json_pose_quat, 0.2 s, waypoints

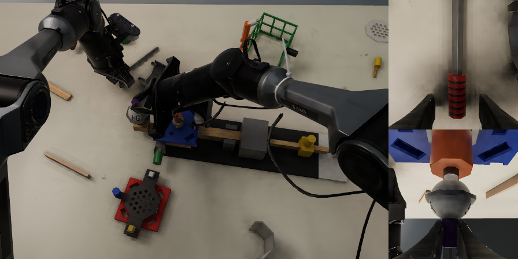R 343 117 115, 13 75 -64, -98 18 0, 15. L 478 193 19, 9 -10 -99, -71 -71 0, 42. Camera -4 23 705, 44 -2 -90, -1 -100 1
{"right": {"position": [0.343, 0.117, 0.115], "rotation": [0.323, -0.582, 0.696, 0.271], "gripper": 0.015}, "left": {"position": [0.478, 0.193, 0.019], "rotation": [0.029, 0.922, -0.381, 0.063], "gripper": 0.042}}

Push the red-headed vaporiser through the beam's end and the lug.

{"right": {"position": [0.344, 0.115, 0.116], "rotation": [0.326, -0.579, 0.695, 0.274], "gripper": 0.000}, "left": {"position": [0.477, 0.193, 0.016], "rotation": [0.030, 0.922, -0.381, 0.060], "gripper": 0.025}}
